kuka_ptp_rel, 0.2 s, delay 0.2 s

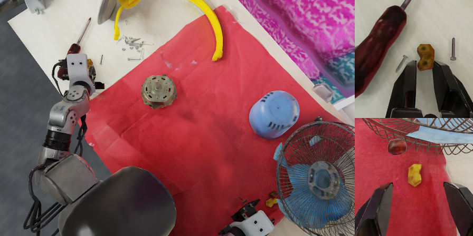R joints 6 -17 6 -35 29 39 -24, 259 -186 35, 85 -11 -51, -13 -99 0, 51. L joints 6 22 43 -16 -47 46 25, 174 418 10, 50 59 -63, 76 -65 0, 17. Camera 123 -13 949, 15 16 -98, 74 -67 0

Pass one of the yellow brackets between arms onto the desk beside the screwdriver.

R: PTP_REL {A1 0.10, A2 0.00, A3 0.05, A4 0.00, A5 -0.04, A6 -0.09, A7 0.00}
R: GRIP(52.0)
L: PTP_REL {A1 0.08, A2 -0.01, A3 0.09, A4 -0.11, A5 -0.08, A6 0.09, A7 0.01}
L: GRIP(0.0)
